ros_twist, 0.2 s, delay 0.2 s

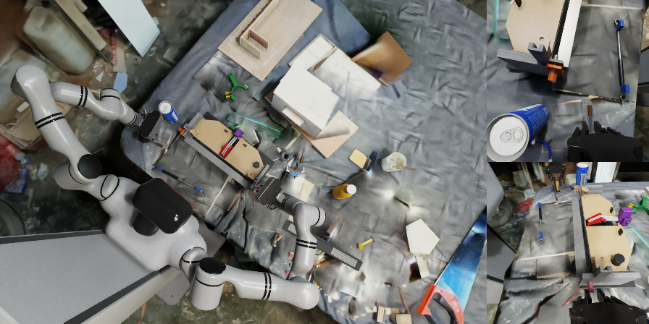R 306 -188 95, -1 50 -87, 100 1 0, 19. L 207 283 72, 3 -14 -99, -98 -21 0, 19. Camera 179 -200 1321, 14 11 -98, 63 -78 0

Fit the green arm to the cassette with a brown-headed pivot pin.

right_twist: {linear: {x: 0.000, y: 0.000, z: 0.000}, angular: {x: 0.00, y: 0.00, z: 0.00}}
right_gripper: {position: 0.019}
left_twist: {linear: {x: -0.018, y: 0.009, z: -0.024}, angular: {x: 0.08, y: 0.03, z: 0.04}}
left_gripper: {position: 0.018}
